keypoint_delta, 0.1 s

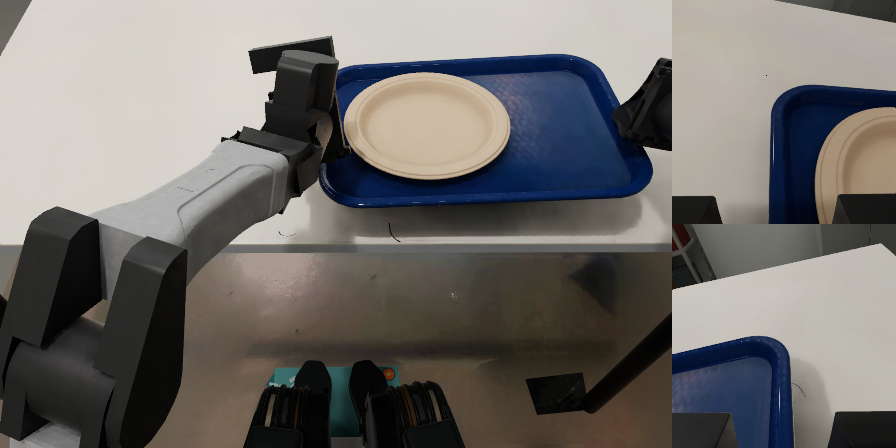R 382 525 557, -5 36 93, 98 21 -3, 14. L -22 547 540, 10 49 87, 98 -18 -1, 16. Camera 625, -1 81 59, 100 1 0

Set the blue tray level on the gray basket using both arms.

R506529502511504500483499501 L507513506489494505522490505
